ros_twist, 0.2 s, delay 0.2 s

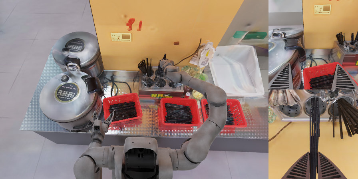R 806 -193 421, 83 0 -56, 0 100 0, 19. L 341 258 380, 93 -1 -36, -1 -100 -2, 119. Camera -102 16 1478, 50 3 -86, 4 -100 -1

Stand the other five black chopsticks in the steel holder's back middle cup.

right_twist: {linear: {x: 0.009, y: 0.005, z: -0.179}, angular: {x: 0.01, y: 0.06, z: -0.01}}
right_gripper: {position: 0.012}
left_twist: {linear: {x: 0.000, y: 0.000, z: 0.000}, angular: {x: 0.00, y: 0.00, z: 0.00}}
left_gripper: {position: 0.119}
